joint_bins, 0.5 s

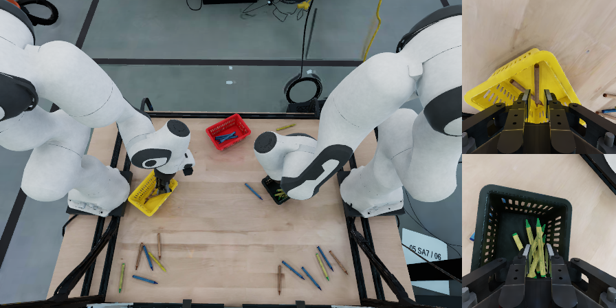R joints 8 7 -15 -162 6 146 85, 23 -204 56, -6 -37 -93, -76 -59 28, 20. L joints -3 -2 16 -173 -17 146 -41, 11 278 59, -24 36 -90, -91 -41 8, 19. Camera -312 4 1016, 44 1 -90, 1 -100 -1

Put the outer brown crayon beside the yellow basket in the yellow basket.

127 94 124 131 109 93 141 57 141 89 129 130 160 90 105 56
